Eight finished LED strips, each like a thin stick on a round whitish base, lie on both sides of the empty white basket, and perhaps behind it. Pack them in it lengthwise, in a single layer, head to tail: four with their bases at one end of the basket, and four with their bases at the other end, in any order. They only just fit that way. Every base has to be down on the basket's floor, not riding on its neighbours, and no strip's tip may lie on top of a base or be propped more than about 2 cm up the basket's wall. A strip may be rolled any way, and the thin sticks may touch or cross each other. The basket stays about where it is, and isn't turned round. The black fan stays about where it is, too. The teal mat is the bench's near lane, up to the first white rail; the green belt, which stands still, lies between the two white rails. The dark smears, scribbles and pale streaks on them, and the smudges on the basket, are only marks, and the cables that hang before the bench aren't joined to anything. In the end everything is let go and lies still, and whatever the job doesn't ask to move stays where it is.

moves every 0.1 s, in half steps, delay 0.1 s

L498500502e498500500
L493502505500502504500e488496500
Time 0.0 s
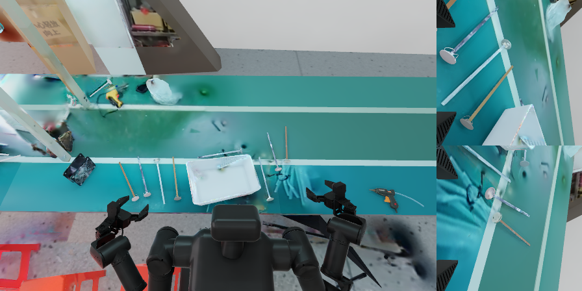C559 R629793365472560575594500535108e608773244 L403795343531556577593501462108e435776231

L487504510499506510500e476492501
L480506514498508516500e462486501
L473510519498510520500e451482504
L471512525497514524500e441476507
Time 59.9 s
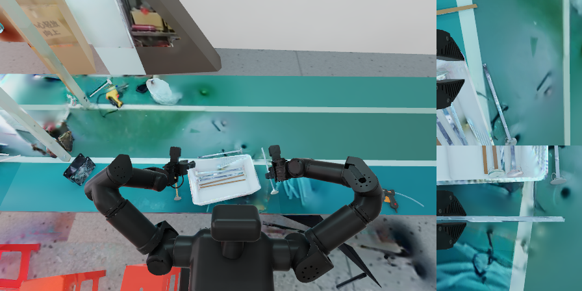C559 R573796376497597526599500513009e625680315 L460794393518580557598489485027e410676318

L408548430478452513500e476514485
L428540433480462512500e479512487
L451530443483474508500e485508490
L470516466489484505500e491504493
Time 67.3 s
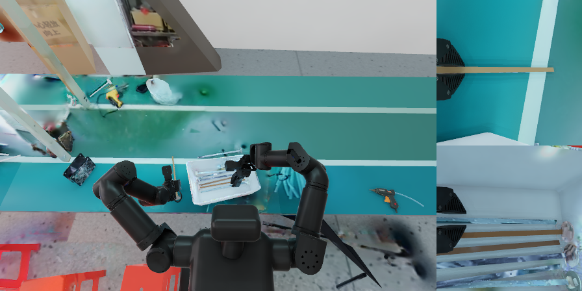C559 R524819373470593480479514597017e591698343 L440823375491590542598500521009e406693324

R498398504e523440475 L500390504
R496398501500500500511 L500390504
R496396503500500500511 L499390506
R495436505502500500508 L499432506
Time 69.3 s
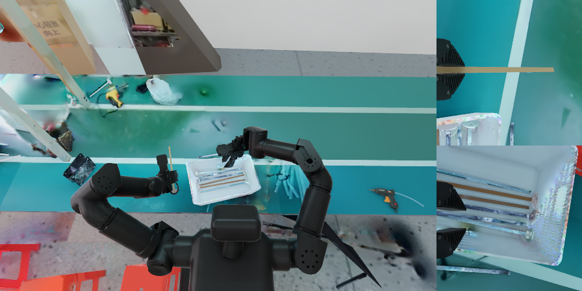C559 R511795397469595498464490593026e592700343 L440796376491590543598500521009e405672307

R485514601519510506500e487590510
R506520596515516506500e489586505
R526530584512518503500e490580499
R537534571508520501500e490572497
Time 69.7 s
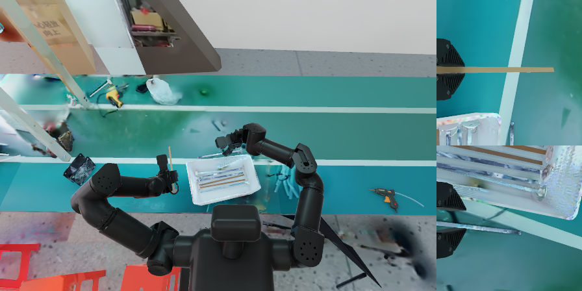C559 R512798421467593516473474593026e590717345 L440796376491590543598500521009e405672307

R542538554504520499500e491560495
R534532534502516500500e493546495
R520522517500508500500e495528495
R507512505e496512500
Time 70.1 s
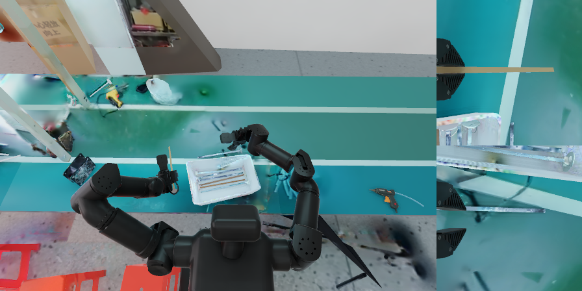C559 R519803429470593522482472594026e589726344 L440796376491590543598500521009e405672307

R500506500
R494502497
R496502498
R496502498
R496502498
R496502498
R498502498
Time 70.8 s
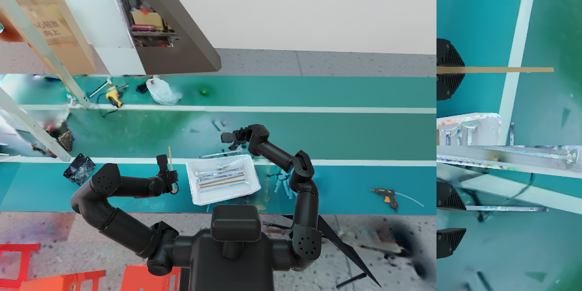C559 R520803430470593522483472594026e589727344 L440796376491590543598500521009e405672307

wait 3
L512502501500504498491e500502502
L548500506501518494491e499508508
L598500508503538488491e498516516
L638494505504554482491e497524522
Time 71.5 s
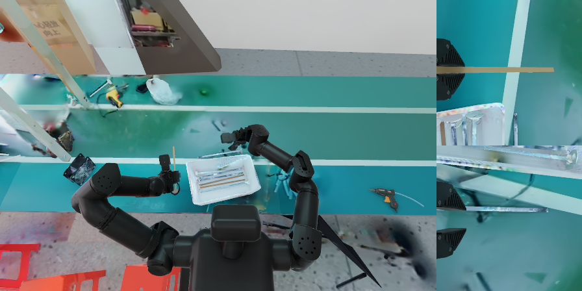C559 R520804429470593522483472594026e589727344 L446796376497590544599497512009e405673308

L666492491503566478491e495532528
L678482478505574476491e494538530
L673478457507578479491e494542532
L654474443508580483491e492546529
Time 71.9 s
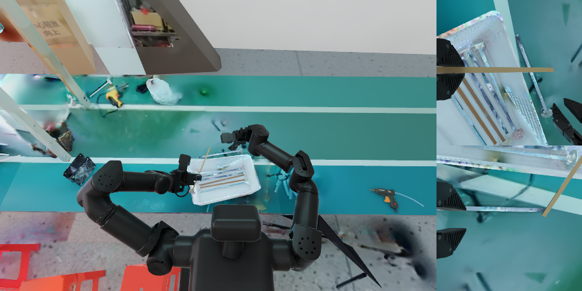C559 R520804429470593522483472594026e589727344 L480793373532586539591483463009e404679313

L627476437510580487491e493548527
L595478445511574493491e491548523
L562484457512566500491e492548519
L533486476514556502491e490546515
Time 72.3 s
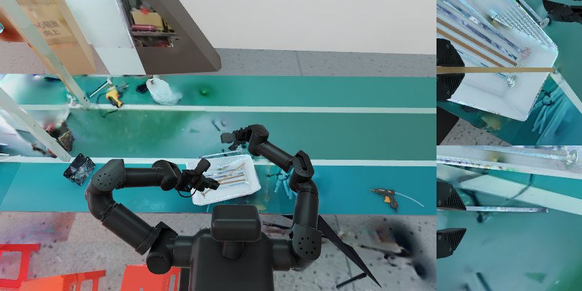C559 R520804429470593522483472594026e589727344 L503789360554582520555483419009e402688318

L509492495513546506491e489544509
L491496511513536510492e491540507
L481496524513524512492e491534505
L478496528511516511491e492528503
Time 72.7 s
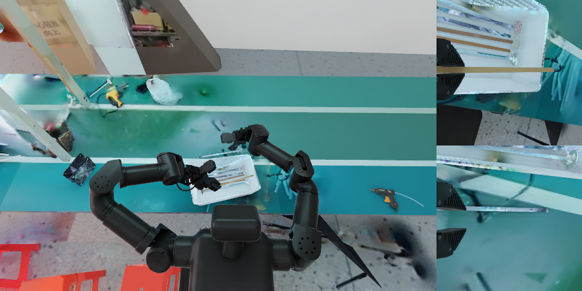C559 R520804429470593522483472594026e589727344 L503789359553584510528494404009e400696320

L483496524507510507491e494520501
L490496517504504502492e496512500
L495500507e498506500
hold
